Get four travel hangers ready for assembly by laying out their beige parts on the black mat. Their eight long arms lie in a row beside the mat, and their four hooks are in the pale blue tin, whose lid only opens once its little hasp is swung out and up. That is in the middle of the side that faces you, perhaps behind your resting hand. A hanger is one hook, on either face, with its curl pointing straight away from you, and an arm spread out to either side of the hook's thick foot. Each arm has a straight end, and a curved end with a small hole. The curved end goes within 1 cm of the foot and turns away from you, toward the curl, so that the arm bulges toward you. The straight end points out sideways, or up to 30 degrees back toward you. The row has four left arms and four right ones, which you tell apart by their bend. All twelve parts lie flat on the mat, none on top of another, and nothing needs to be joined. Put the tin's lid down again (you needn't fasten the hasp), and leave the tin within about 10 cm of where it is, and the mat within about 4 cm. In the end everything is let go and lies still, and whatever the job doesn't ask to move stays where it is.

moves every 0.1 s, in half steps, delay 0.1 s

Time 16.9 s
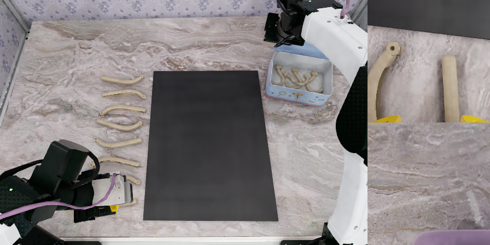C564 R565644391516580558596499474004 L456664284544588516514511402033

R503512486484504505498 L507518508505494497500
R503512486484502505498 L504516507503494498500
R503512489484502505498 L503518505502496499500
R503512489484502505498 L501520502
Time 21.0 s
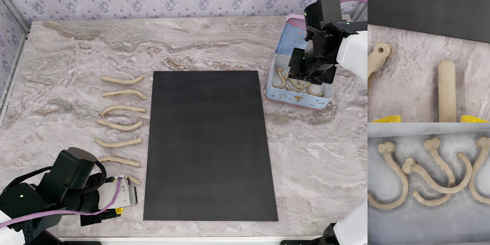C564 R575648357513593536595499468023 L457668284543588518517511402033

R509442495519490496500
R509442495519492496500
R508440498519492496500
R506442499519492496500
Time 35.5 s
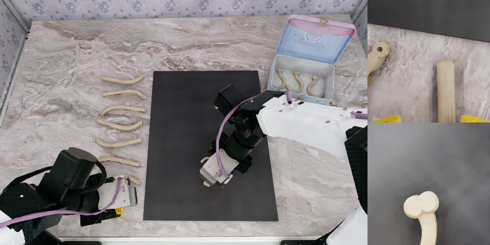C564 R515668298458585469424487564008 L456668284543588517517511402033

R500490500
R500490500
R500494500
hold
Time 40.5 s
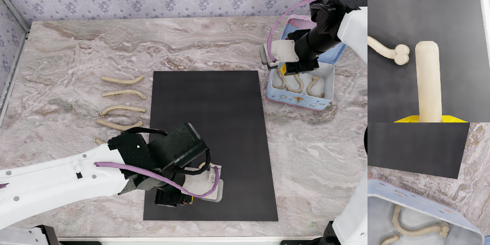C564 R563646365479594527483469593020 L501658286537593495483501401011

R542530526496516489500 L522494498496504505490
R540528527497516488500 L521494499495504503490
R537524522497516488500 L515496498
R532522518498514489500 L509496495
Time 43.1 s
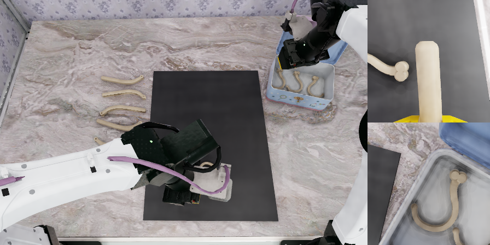C564 R568650369485595527598511515020 L504657285536593492481498402011

R498502497473658549500
R500502496473658549500
R500502496473660549500
R500502496474660550500
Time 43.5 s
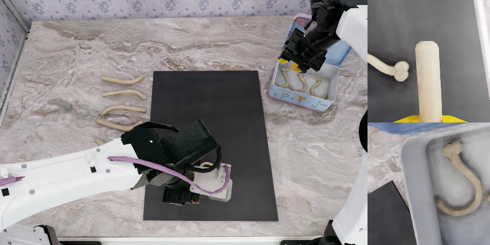C564 R568650368485595527577529442020 L504657285536593492481498402011

R500502496474660550500
R500502496474658550500 L518502499502500499490
R498502497474658550500 L533502497502500496490
R495506496481610535500 L559504493503502493490
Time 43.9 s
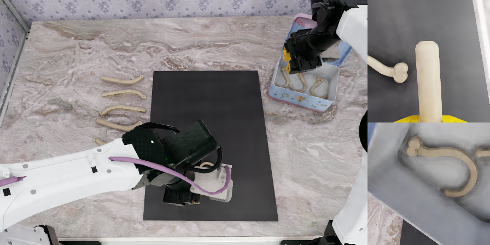C564 R568650369485595528508529405020 L505657285535593491480498402011

R493512497486564520500 L578504493505500490490
R493514497491526508500 L588502499506496487490
R492530498490506499500 L594500502508494486490
R489540497488496496500 L597498507509492483490
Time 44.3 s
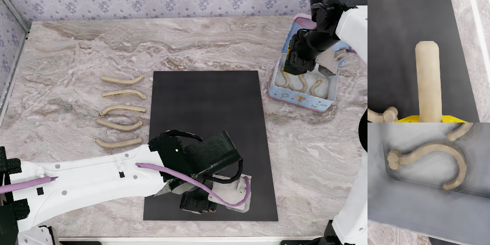C564 R568651369485595527471522407020 L515659281536593489475498403011

R490544499490490495500 L596498508509492483490
R492534495491490493500 L572496511508492486490
R492534491491490493500 L557506513508492490490
R492534491491492493500 L548512513508492493490
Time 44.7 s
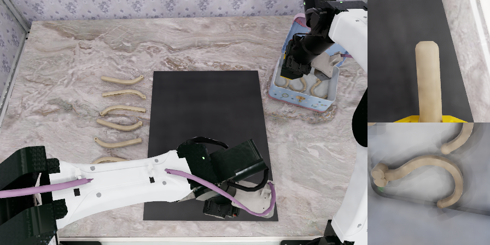C564 R568657369485596522472518406020 L526660279540591489473500404011

R492540491490492495500 L545520513506492494490
R492542491490492495500 L542518512504492495490
R492534491490492495500 L536512513506492494490
R493524492494492494500 L530508515506492494490
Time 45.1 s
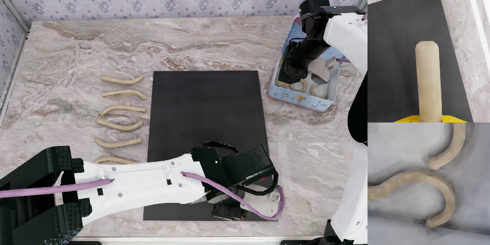C564 R568663369485597518472513405020 L531664278539592489473500404011

R493516492494492494500 L523510514504492495490
R493514492494492494500 L518512515503492498490
R495518491494492494500 L515516514503492498490
R493520488494492494500 L515514514503492498490
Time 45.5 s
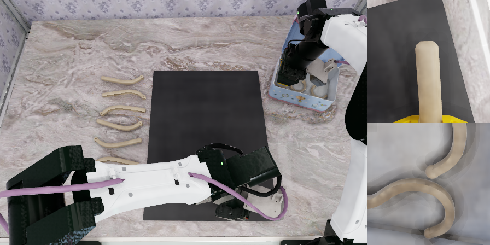C564 R568665369486598516472512405020 L532666278538592489473499404011

R493514488494492494500 L513508513505492497490
R493512488495492496500 L514504512504492495490
R493512488495492496500 L515498514506492494490
R493510488495492496500 L515498514506492494490
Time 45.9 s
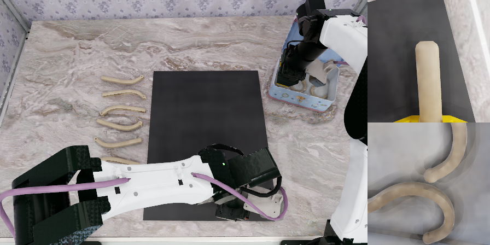C564 R568666369486598516472511405020 L532668278537592488473499404011

R493510488495492496500 L514498515506492494490
R493510488495492496500 L514498515506492494490
R496510489495494496500 L512500512504494495490
R498508489495496496500 L507500508503496498490
R498506489 L503502505
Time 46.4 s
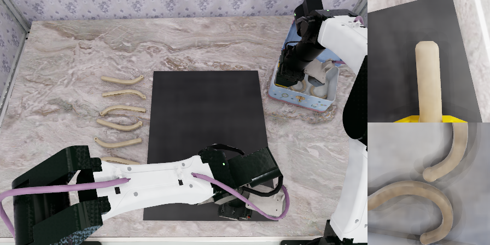C564 R567666369487598515475511404020 L534667279539592491475501403011

R498506489
R498504492
R499504494
R499504494
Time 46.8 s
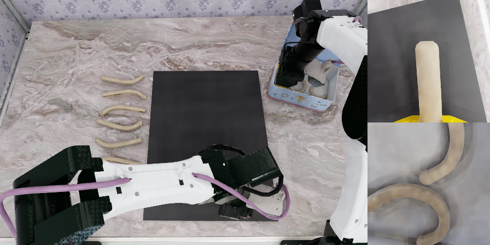C564 R567667368488598514476511404020 L534668280539592492476502403011

R500502496
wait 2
L496512498498500504490
L493526497497500507490
L493530497497500507490
L493528497497500507490
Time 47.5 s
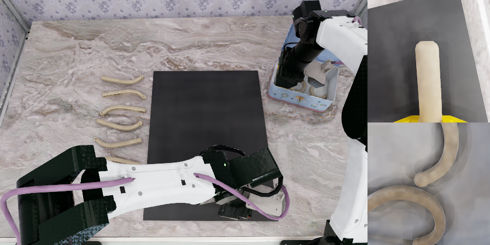C564 R567667367488598513476510403020 L533670280537592492476501403011

L495520496499500505490
L495518496
L499498498500500500521
L503480501500500496521
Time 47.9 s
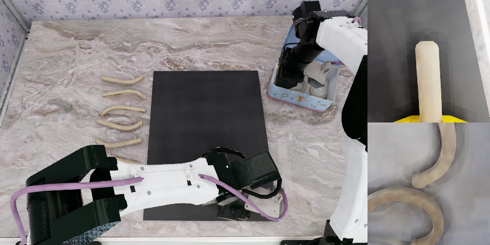C564 R567667367488598513476510403020 L533673279535593491476499403013

L507466503502500492517
L507454503503500489500
L501426509505496485500
L495396515508492481500
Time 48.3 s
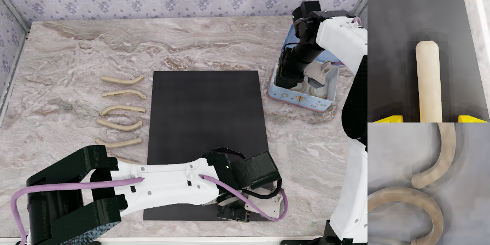C564 R567667367488598513476510403020 L533673279535593491476499403031

L492402514507492484500
L461416521506486494500
L428444524502480508500
L411460526500476516500
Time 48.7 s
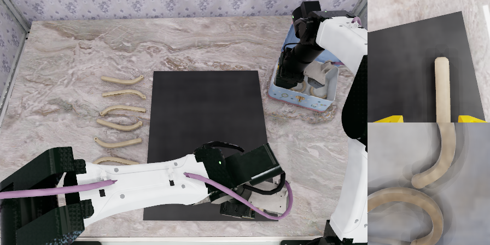C564 R567667367488598513476510403020 L534661281544590496479505402031

L392474530501470518500
L386486531501468518500
L379494531500466519500
L381496534499466517500
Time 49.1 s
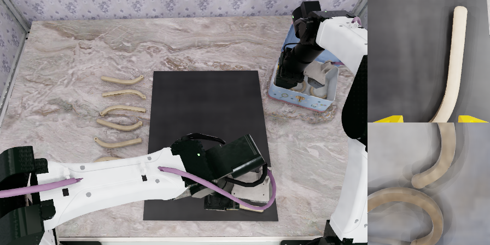C564 R567667367488598513476510403020 L521658286538593502493505400031

L383498535500466516500
L382500533500466516500
L412498520500474512500
L411498519500474512500
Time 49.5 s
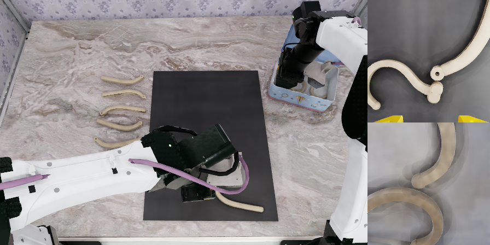C564 R567667367488598513476510403020 L508659292532594507507505400031

L406500519500474512500
L389502525499470514500
L411498519500476512500
L412500516498476513500
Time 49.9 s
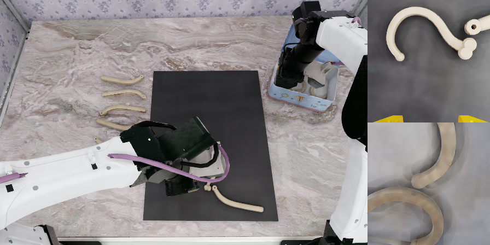C564 R567667367488598513476510403020 L498660296528595512520506402031

L404504516497474514500
L388506519498470515500
L408502513498476513500
L409502508497478514500
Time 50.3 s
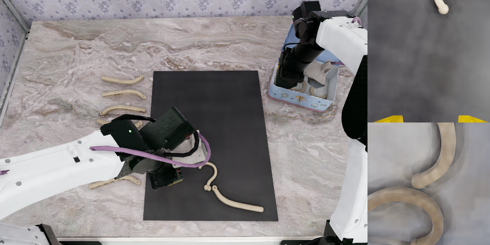C564 R567667367488598513476510403020 L487661301523596515532507406031

L406504510497476514500
L392508514495470515500
L410504505496478512500
L412504501494478513500
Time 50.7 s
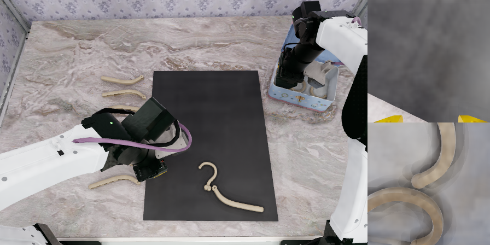C564 R567667367488598513476510403020 L476662306517597517544508411031

L406504503494478513500
L392508507493474516500
L410506498492480514500
L414506496492484514500
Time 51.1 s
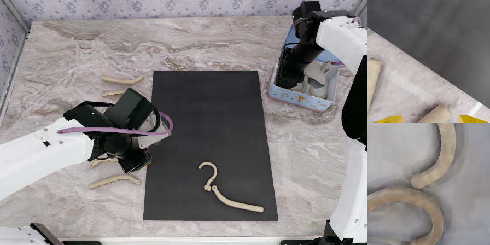C564 R567667367488598513476510403020 L465663311512598518556508418031

L409506496492484514500
L401508499490480515500
L421508489489486513500
L434506484489492513500
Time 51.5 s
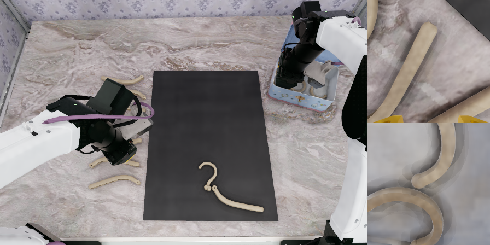C564 R567667367488598513476510403020 L455663316506598518566510425031

L439508481488494512500
L447508478490496511500
L458508476489452502500
L473508470489412493500
